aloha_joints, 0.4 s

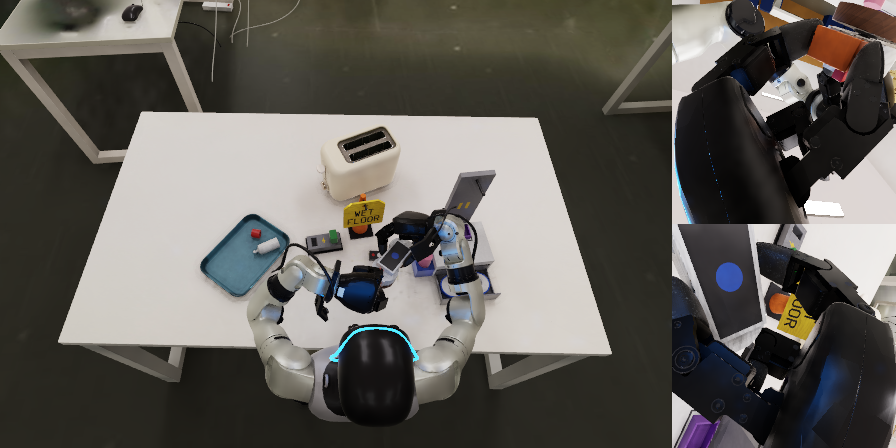R joints -48 -41 16 15 2 -9 72, 288 -87 181, -47 26 -85, 47 88 1, 46, tips 3 56 133, 1 112 129, -40 45 61. L joints -44 30 -21 -21 48 -66 -15, 216 -31 173, 57 -39 -72, 60 80 4, 29, tips -3 -68 131, -3 -103 133, -41 -42 56. Camera -120 48 1046, 50 1 -87, 1 -100 0
[-0.775, 0.527, -0.365, -0.375, 0.832, -1.154, -0.262, 0.31, -0.003, -0.068, 0.131, -0.003, -0.103, 0.133, -0.041, -0.042, 0.056, -0.837, -0.721, 0.286, 0.262, 0.039, -0.152, 1.257, 0.49, 0.003, 0.056, 0.133, 0.001, 0.112, 0.129, -0.040, 0.045, 0.061]

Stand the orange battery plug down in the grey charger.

[-0.747, 0.593, -0.348, -0.458, 0.753, -1.119, -0.298, 0.00, -0.003, -0.068, 0.131, -0.003, -0.103, 0.133, -0.041, -0.042, 0.056, -0.837, -0.720, 0.286, 0.262, 0.042, -0.152, 1.251, 0.00, 0.003, 0.056, 0.133, 0.001, 0.112, 0.129, -0.040, 0.045, 0.061]
